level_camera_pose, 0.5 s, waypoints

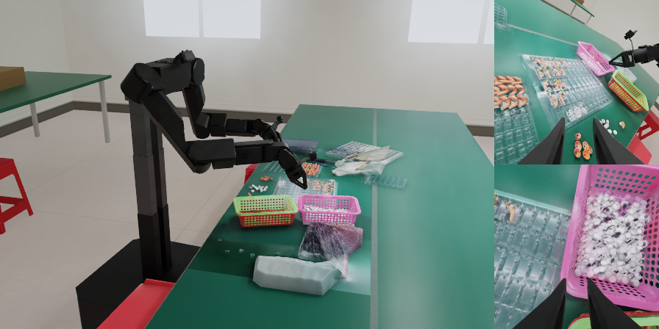R 222 705 1696, 53 85 4, 7 0 -100, 22. L 150 665 2121, 48 25 -84, -64 -55 -54, 29. Camera 815, 0 34 94, 100 0 0
R556676674553585504507500400022 L537666780548525416436445446029

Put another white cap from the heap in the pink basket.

R522681710551584518535499406024 L537666780548525416436445446030
